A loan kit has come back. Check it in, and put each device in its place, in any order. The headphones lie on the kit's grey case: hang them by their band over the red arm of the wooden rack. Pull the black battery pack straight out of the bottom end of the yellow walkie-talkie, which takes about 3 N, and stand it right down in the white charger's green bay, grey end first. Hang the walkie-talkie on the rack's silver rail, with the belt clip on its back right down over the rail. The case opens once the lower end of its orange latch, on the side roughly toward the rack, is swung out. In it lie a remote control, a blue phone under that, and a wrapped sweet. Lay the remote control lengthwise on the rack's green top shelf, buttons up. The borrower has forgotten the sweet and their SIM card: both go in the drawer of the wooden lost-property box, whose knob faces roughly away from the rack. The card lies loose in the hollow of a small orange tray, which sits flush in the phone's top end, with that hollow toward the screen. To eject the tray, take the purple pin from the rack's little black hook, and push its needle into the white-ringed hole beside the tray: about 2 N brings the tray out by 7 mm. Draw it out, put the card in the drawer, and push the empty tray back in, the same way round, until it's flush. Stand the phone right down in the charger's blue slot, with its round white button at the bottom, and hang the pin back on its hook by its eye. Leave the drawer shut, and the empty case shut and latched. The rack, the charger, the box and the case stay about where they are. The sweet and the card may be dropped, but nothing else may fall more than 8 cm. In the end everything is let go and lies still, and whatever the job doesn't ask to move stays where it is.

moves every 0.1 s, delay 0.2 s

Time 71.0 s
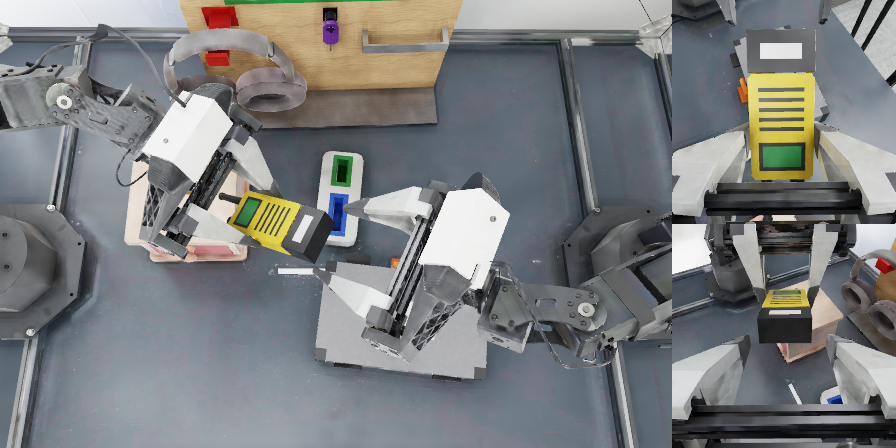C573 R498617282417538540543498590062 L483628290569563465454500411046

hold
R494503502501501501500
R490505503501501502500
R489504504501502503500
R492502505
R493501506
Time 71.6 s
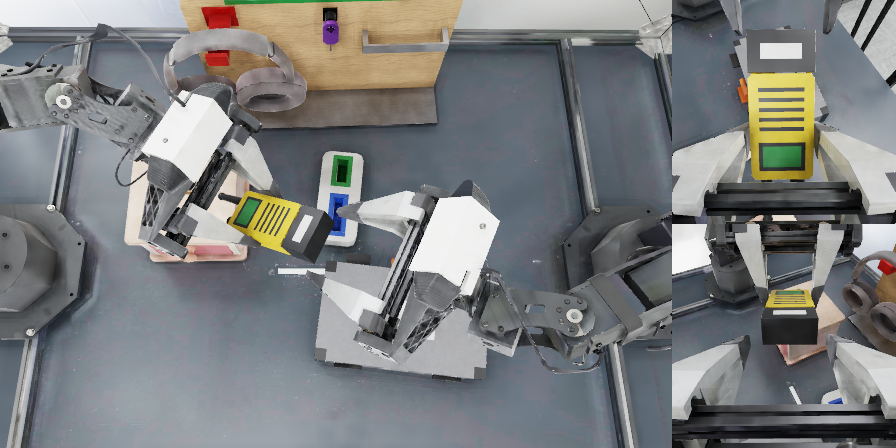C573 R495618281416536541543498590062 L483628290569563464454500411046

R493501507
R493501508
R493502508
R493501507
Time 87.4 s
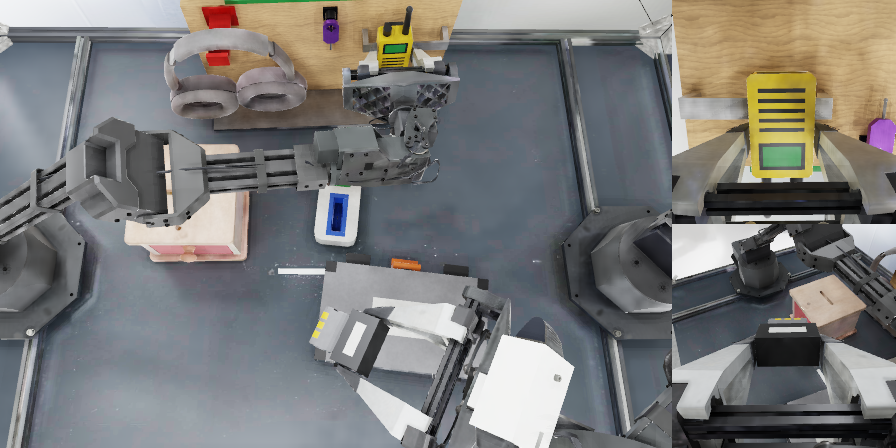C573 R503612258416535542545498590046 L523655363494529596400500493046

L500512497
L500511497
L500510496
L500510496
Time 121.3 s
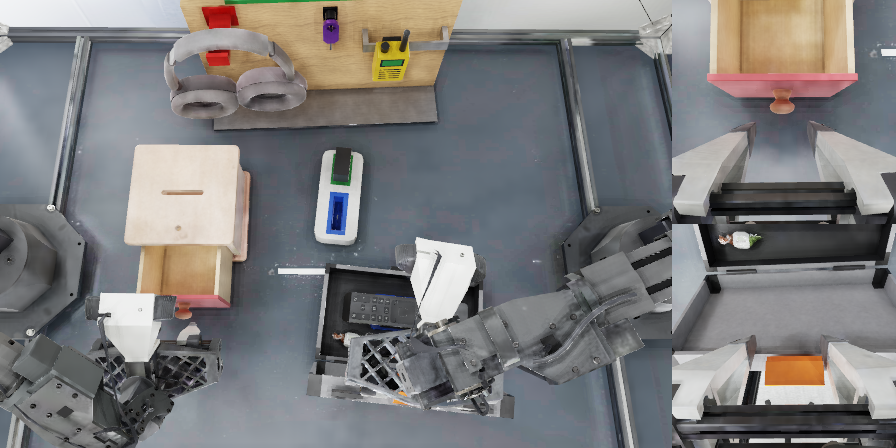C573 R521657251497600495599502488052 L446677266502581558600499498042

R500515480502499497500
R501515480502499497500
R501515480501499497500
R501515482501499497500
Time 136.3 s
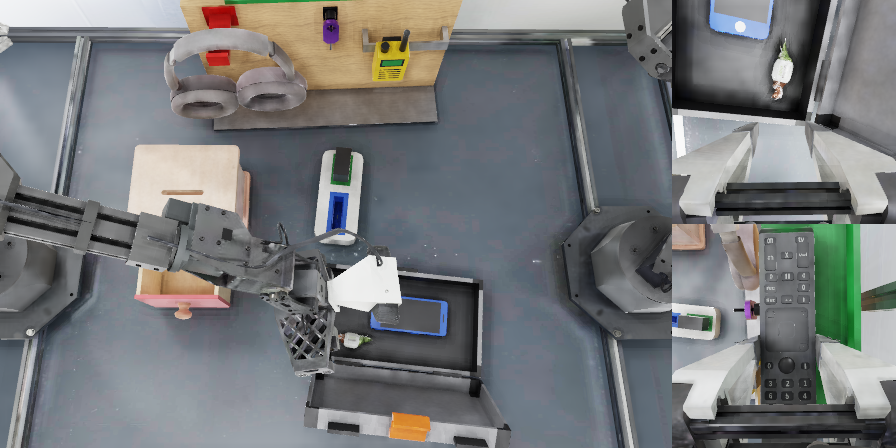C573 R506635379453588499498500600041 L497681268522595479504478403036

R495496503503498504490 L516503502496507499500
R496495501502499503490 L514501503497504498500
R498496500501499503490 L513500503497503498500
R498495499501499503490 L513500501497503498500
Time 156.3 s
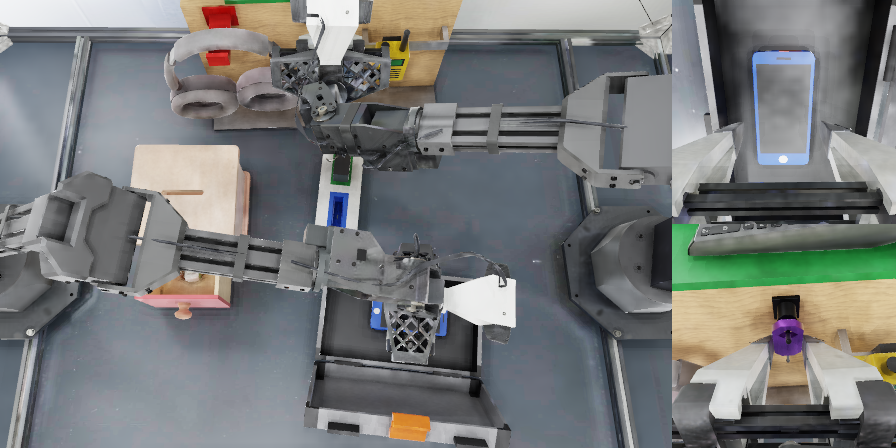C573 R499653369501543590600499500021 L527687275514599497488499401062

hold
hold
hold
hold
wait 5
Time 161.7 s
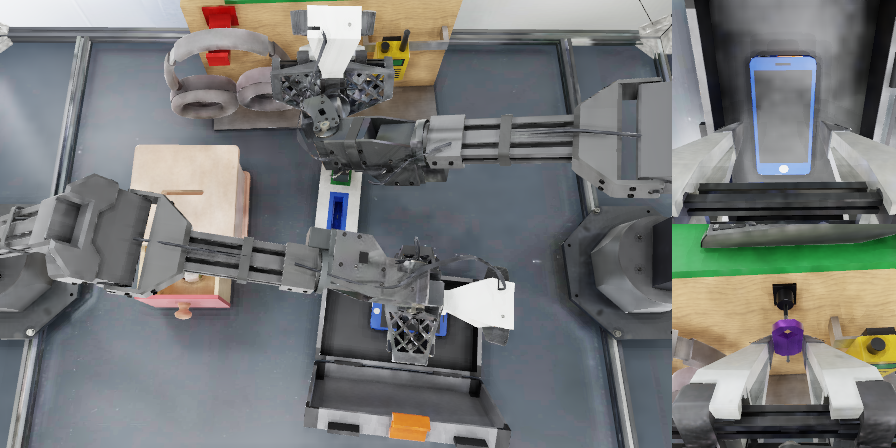C573 R500650361501543590600498500022 L528690275515599497487499401062

R498478481 L500514499
R499478492 L500513499
R499477498 L500513499
R498479500 L499513499
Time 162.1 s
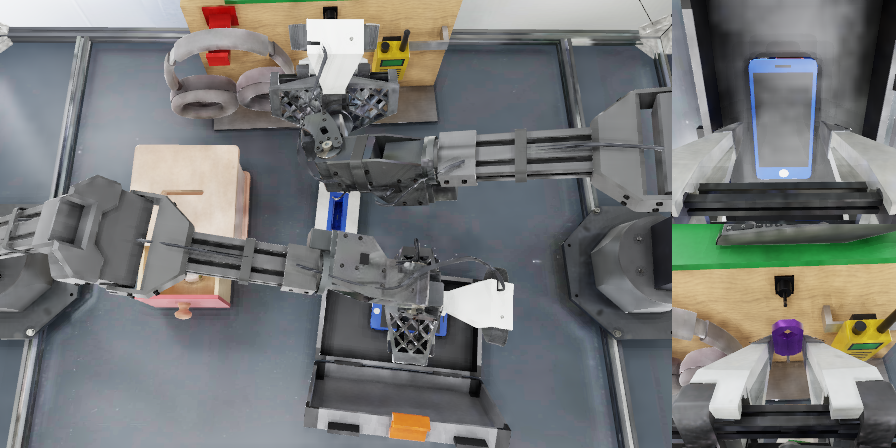C573 R500644354501543590600496501022 L528691275515599497487499401062

R497481500 L499514499
R497483500 L499513499
R497484500 L499513499
R498484500 L499513499
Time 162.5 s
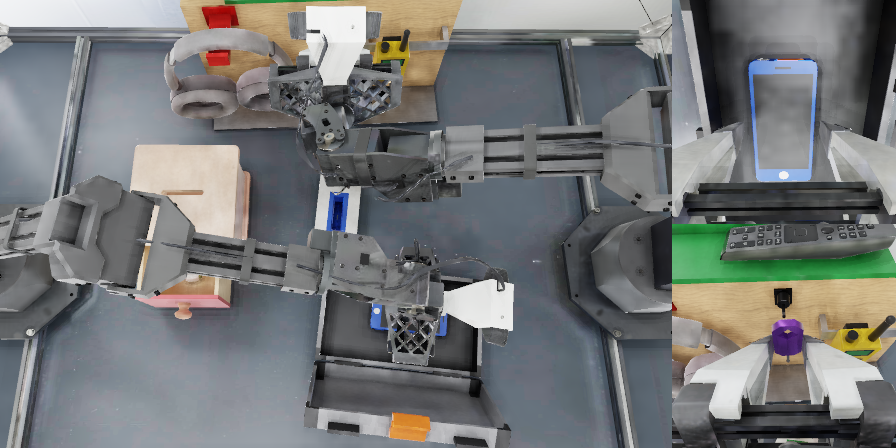C573 R500640354501543590600496501022 L528691275515599497487499401062

R498484500 L499513499
R498486500 L500509499
R497489500 L501505499
R497492500
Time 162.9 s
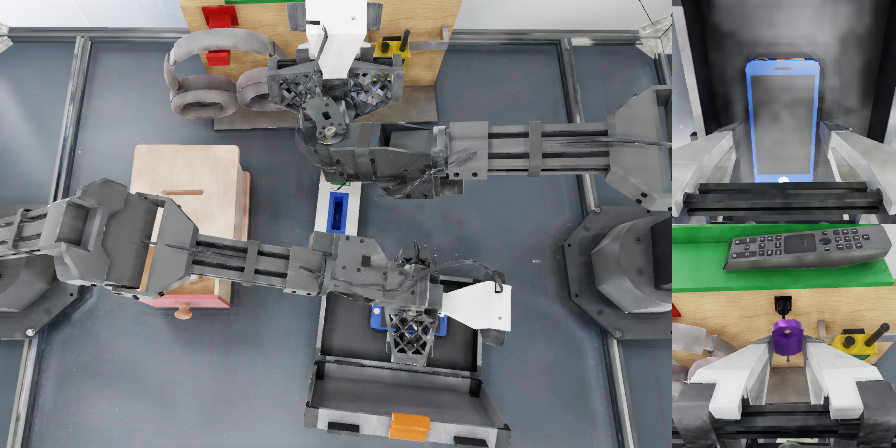C573 R501637354501543590600496501022 L528694275513599497487499401062

R497493500
R497493500
R497493500
R498495500
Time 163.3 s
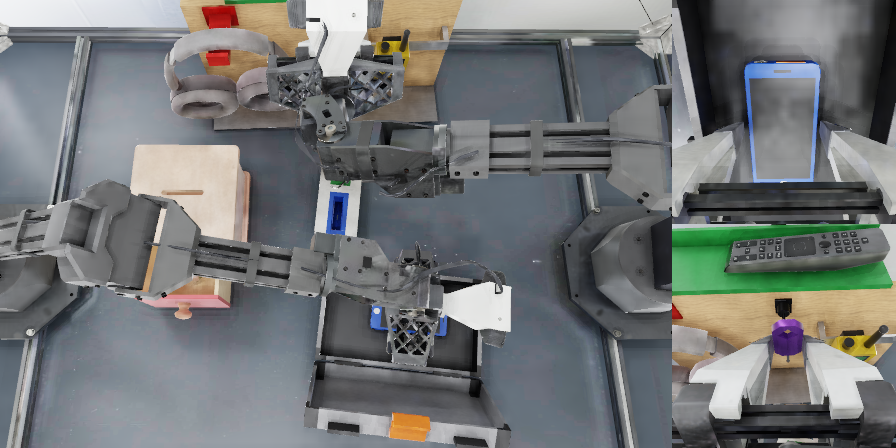C573 R500636354501543590600497501022 L528695275514599497487499401062

R499496499
R499498499
hold
hold
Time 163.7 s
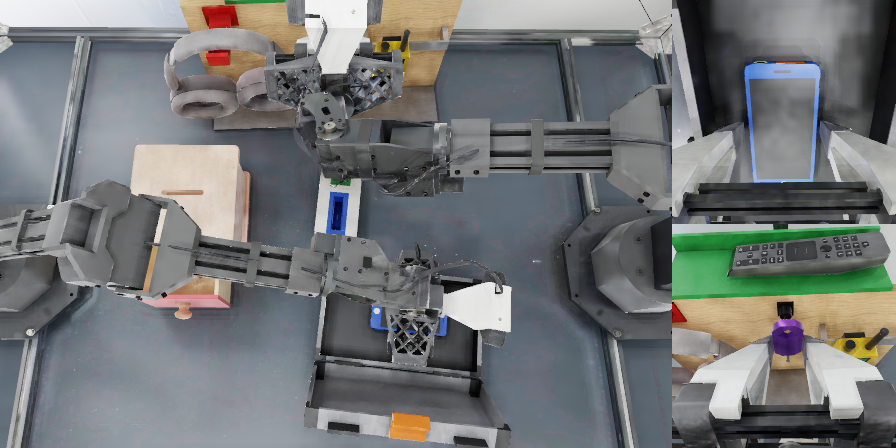C573 R500635354500543590600498501022 L528695275514599497487499401062

hold
hold
L500499500501500500475
L499499500501500500475
L500499500500500500485
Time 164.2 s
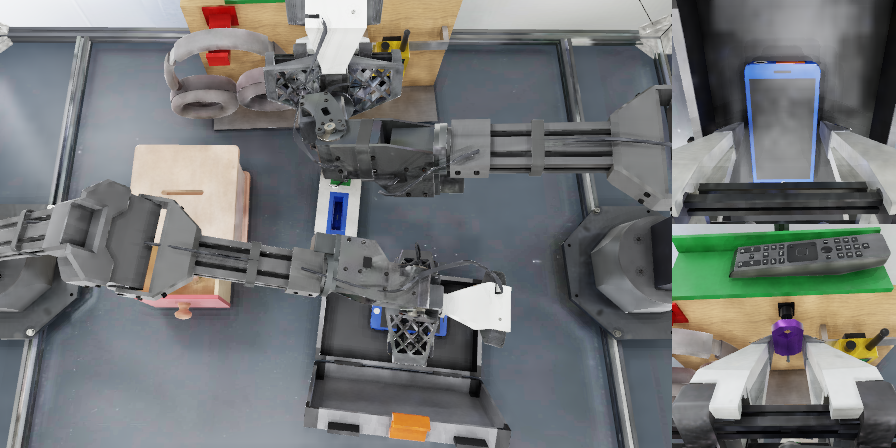C573 R500635354500543590600498501022 L528695275513599497487499401052

L500500499500500500486
L500499500500500500486
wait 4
R509495490498493498490
R518491479497485497490
R517492480497487498490
R518494478497486497490
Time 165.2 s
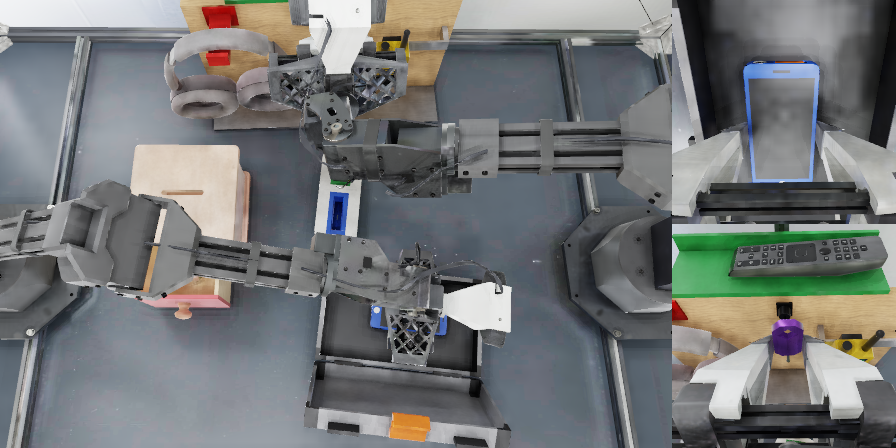C573 R503632350492544590599496511022 L528695275513599497487499401052

R522497476496483495490
R518498480496486497490
R519498478496486497490
R522499475496483495490
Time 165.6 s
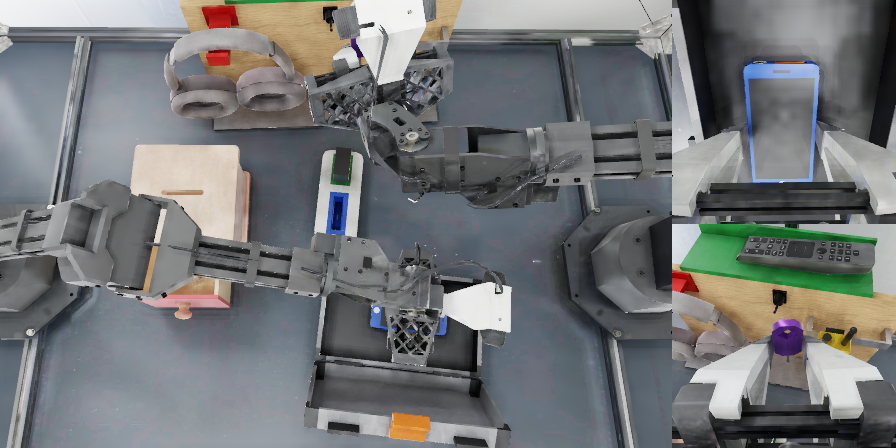C573 R510627343477547585596494529022 L528695275513599497487499401052

R517500480496487496490
R517500478496486496490
R520501475496483495490
R516502479496486496490
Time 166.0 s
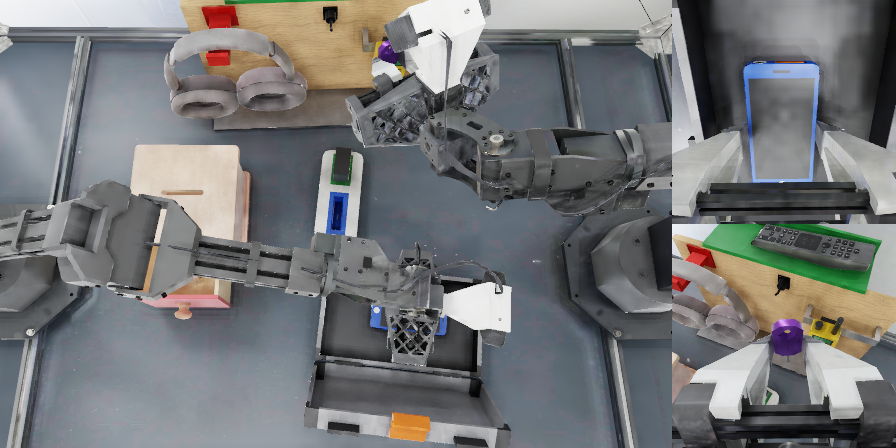C573 R517623335464550578588492546021 L528695275513599497487499401052

R517502478496486496490
R520502474495484495490
R515503478496487496490
R515503477495486495490
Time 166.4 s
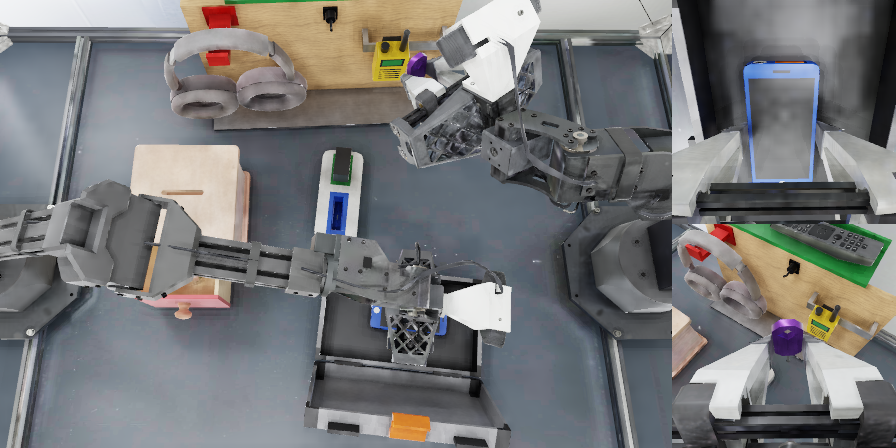C573 R523620328452553570579491560021 L528695275513599497487499401052

R518504474495483494490
R514504479496487495490
R514504477495486495490
R517504473495483494490
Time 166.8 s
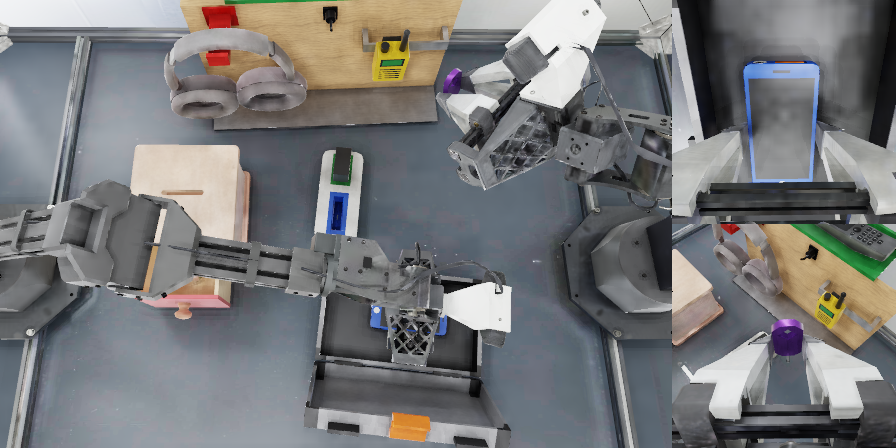C573 R531616320441557558565491575021 L528695275513599497487499401052

R513506478495487495490
R513504476495486495490
R516504472495483493490
R512505477495487494490
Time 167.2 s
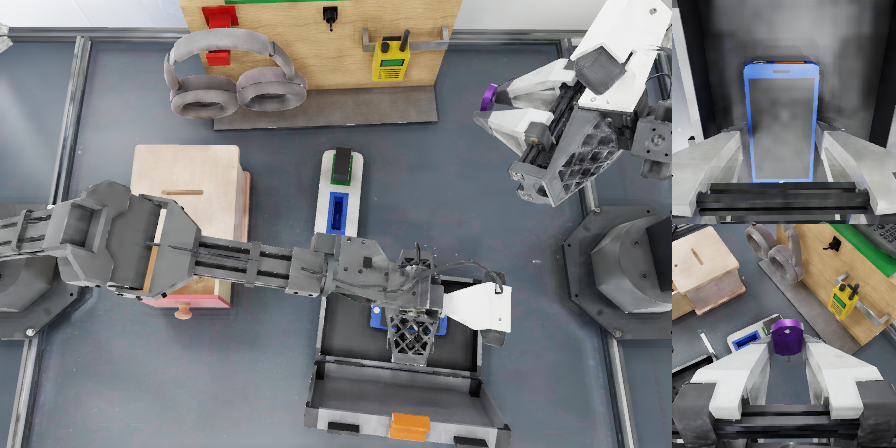C573 R537613313434560546552492585021 L528695275513599497487499401052

R512504476495486494490
R514502472495483494490
R510501477495487495490
R510499477494488495490
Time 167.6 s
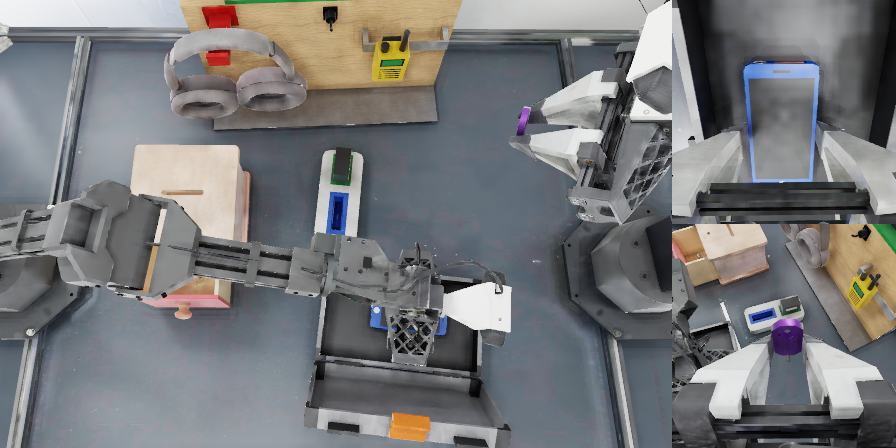C573 R545611305430564531534491594022 L528695275513599497487499401052

R509498477495487495490
R510498477495486495490
R503501484496491496490
R501502488496494496490
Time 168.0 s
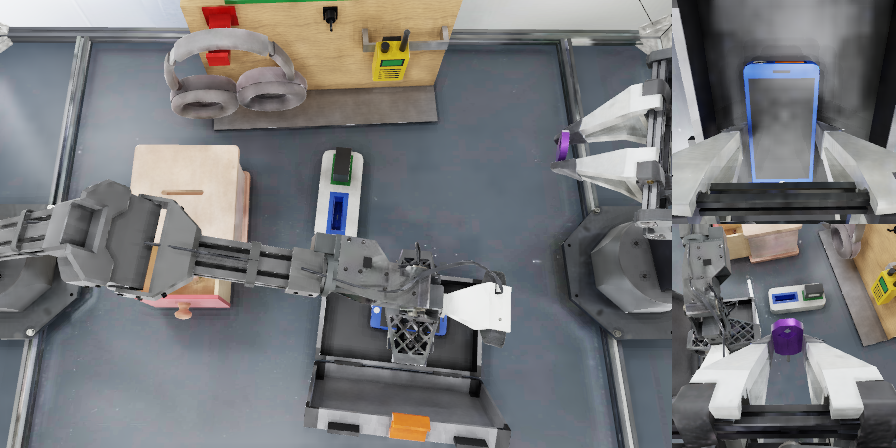C573 R551608297427567517517494598022 L528695275513599497487499401052

R500502488497494496490
R500503489497494496490
R499503490497495496490
R498503491497496496490
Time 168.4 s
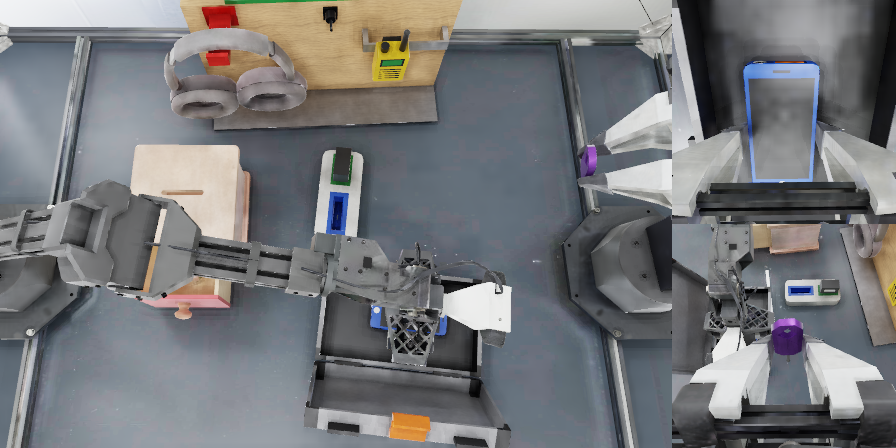C573 R555606294427568510509495599022 L528695275513599497487499401052

R497503492497496496490
R496504492497496496490
R496504492497496496490
R495504493497497496490
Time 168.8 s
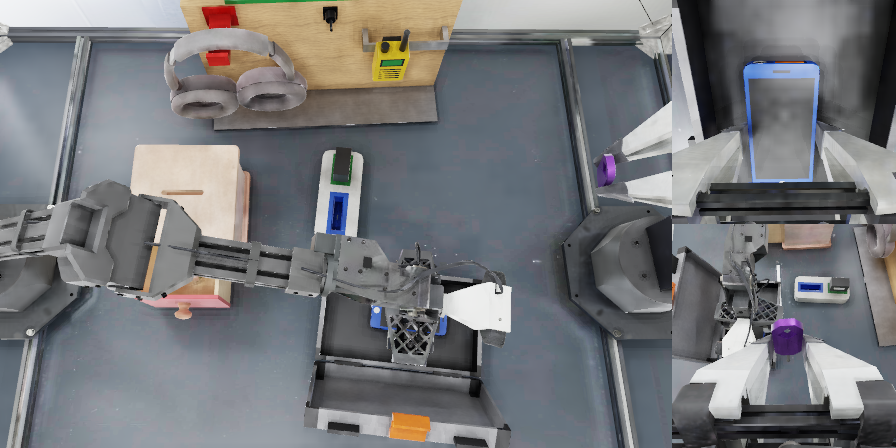C573 R557605291427569505503496600022 L528695275513599497487499401052

R494504495497498497490
R492506498498500497490
R491506498498500497490
R491506498498500497490
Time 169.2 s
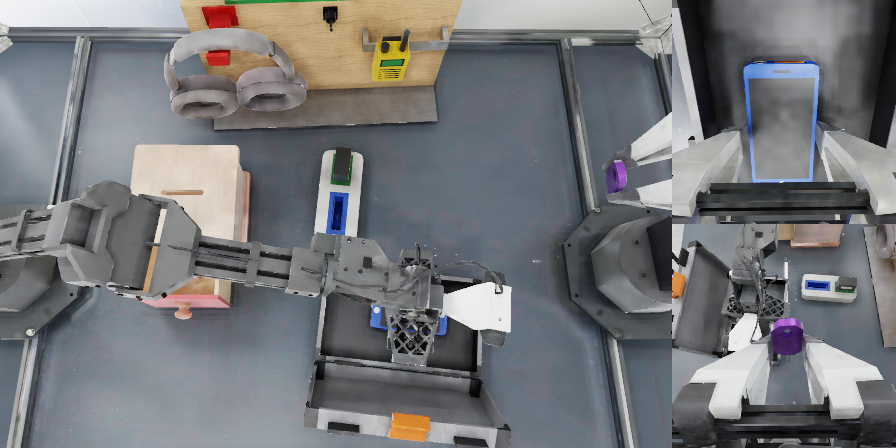C573 R559605290427569503500496600022 L528695275513599497487499401052

R491506498498500497490
R492505499498501497490
R494504500
R497501500
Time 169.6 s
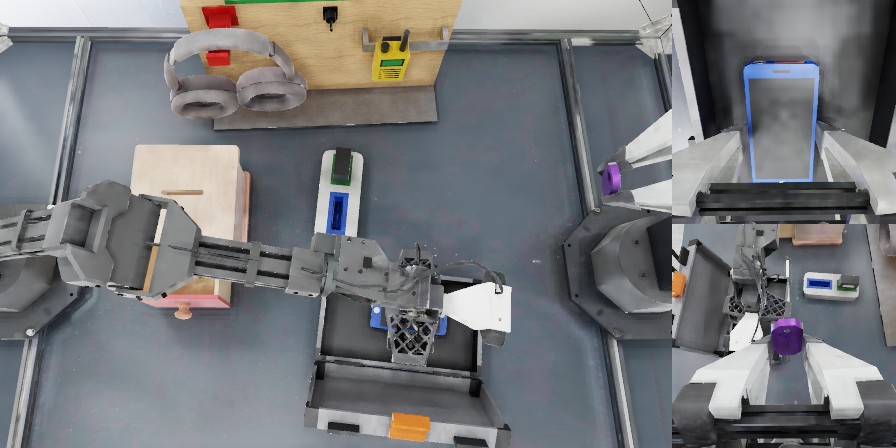C573 R557606290429571502500497600022 L528695275513599497487499401052

hold
hold
hold
R495501504499505502490 L498486500
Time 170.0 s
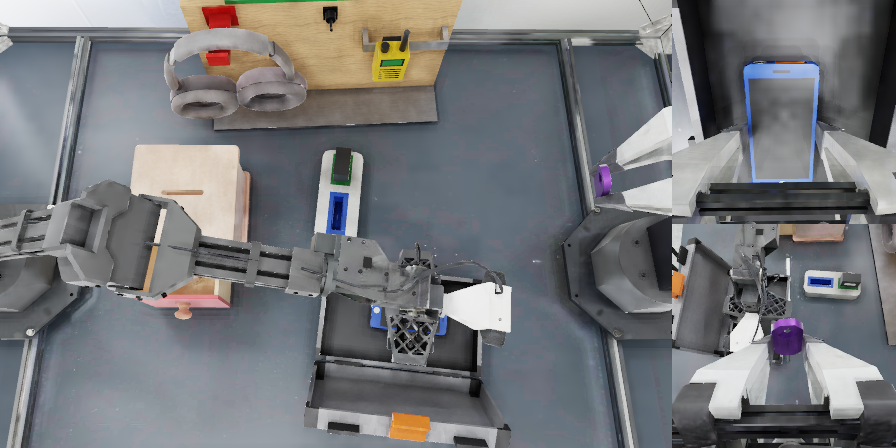C573 R556606290430571502501498600022 L528695275513599497487499401052

R490501508498509505490 L495471500
R486502509498511506490 L494457501
R486506509498511505490 L494447504500499495490
R486506509498512505490 L492445508500498492490
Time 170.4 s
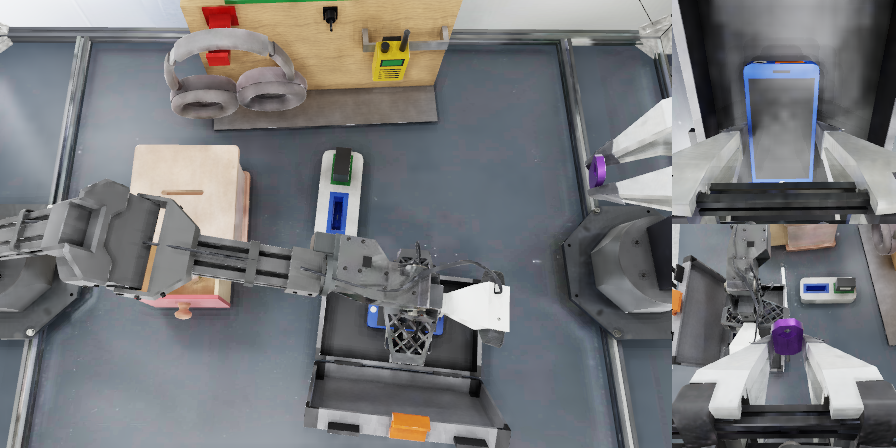C573 R553605292426567507511502599022 L526691275510599498487499401052

R486506510498512505490 L489448512499497491490
R486506510498511505490 L485454518499496489490
R486506510498511505490 L482460526500494487490
R486506510499512505490 L482462531500493486490
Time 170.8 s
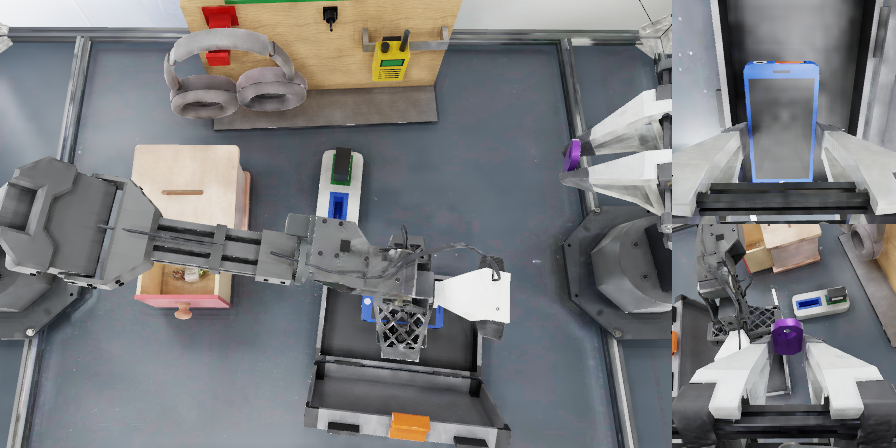C573 R548605296423562515527509596022 L522676276519598498488500401052

R486507510499512505490 L481464533500493485490
R486506510499511505490 L480465532500493485490
R487505510499511505490 L479466531500493486490
R487505511499512505490 L479468531500493486490
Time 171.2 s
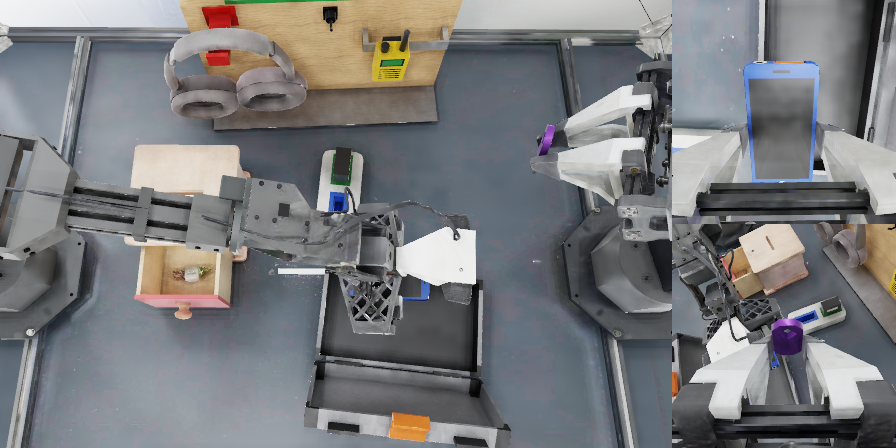C573 R543606300422557525541517589022 L515665285535594500495502400052

R487504510500511505490 L479468531500493486490
R487504510500511505490 L479469531500493486490
R487504510499511505490 L478470530500493486490
R488505510499512504490 L478471530500493486490
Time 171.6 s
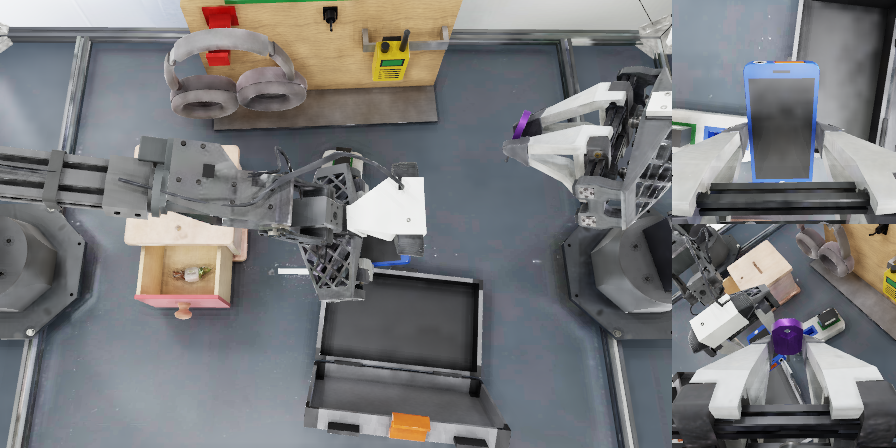C573 R537606304423553536555526579022 L507654295551586504503503400052

R488504510499512504490 L479472530500493486490
R488503510500512505490 L478472530500494486490
R488500511500512506490 L478473531500493487490
R489498511500512506490 L478473531500493487490
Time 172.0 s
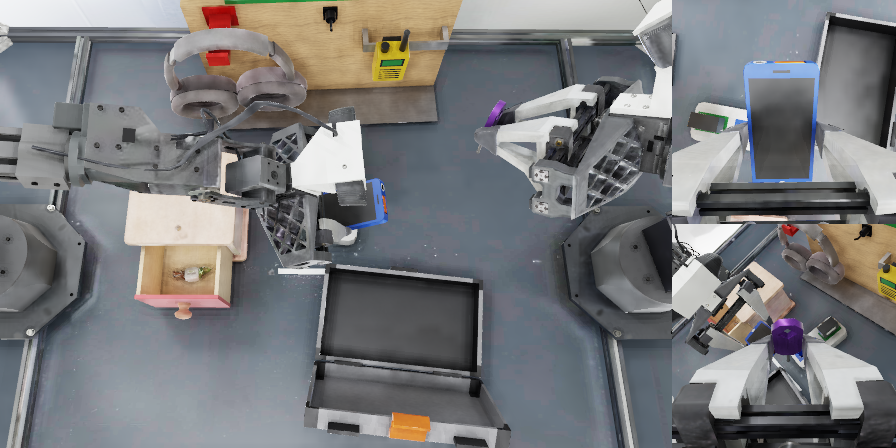C573 R532608307427551545565532569022 L500645302563577508509503400052

R486498513499514507490 L484483523500495491490
R484497515498517508490 L490491515500497494490
R483496516498518509490 L494497510500498497490
R483495517498519509490 L495498509500498497490
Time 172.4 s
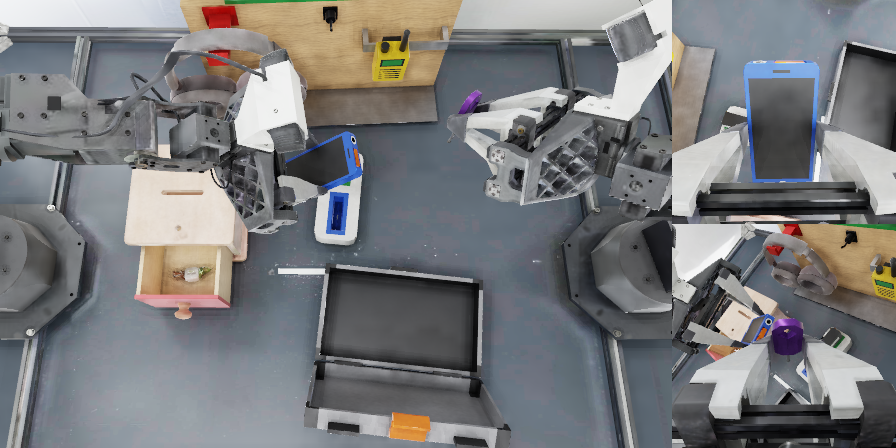C573 R526609311432548555573541554022 L494637309572569512515502401052

R483495517498519509490 L495498510500498497490
R483495519498520509490 L494498510500498497490
R484495519498520509490 L494498510
R484495519498520509490 L494497510500498498490
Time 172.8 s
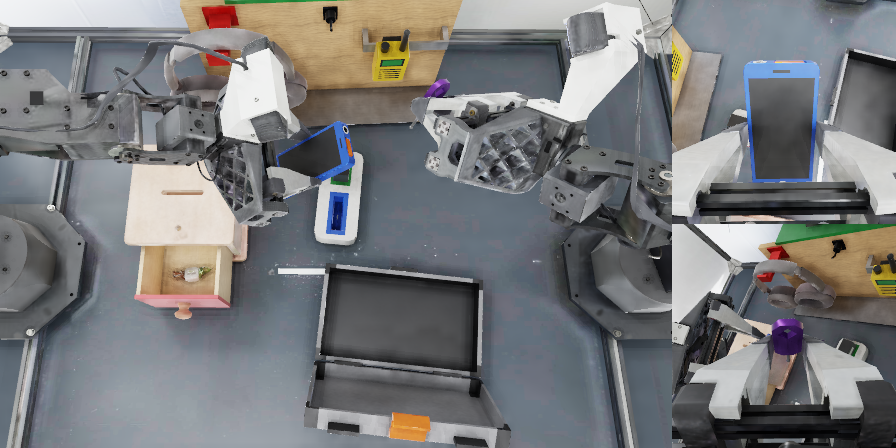C573 R519610316442546567579552533022 L492635311574566513516501401052

R485493519498520510490 L495498510500498498490
R485493520498520510490 L495498510500498497490
R486496517498517508490 L495499510500498498490
R487497513499514506490 L496499509500498498490
